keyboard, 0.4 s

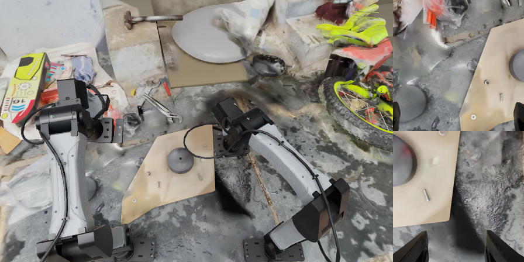R 117 706 403, -8 97 24, 99 5 14, 49. L -259 603 403, -1 88 48, 100 0 1, 98. Camera 907, 2 82 57, 100 -3 0

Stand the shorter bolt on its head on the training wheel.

R> a36 f44 s1 k7 q5 l1 x14
